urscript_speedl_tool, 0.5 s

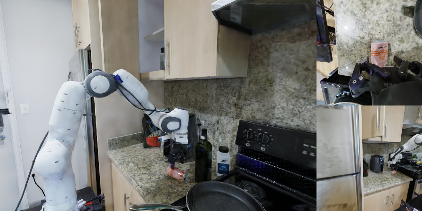R 105 479 864, -7 100 3, 70 3 71, 88. Camera 552, 0 13 99, 100 2 0

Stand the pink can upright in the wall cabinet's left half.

speedl(in_tool([-0.001, 0.000, 0.054, 0.01, 0.00, 0.00]), a=5)
rq_move(1)
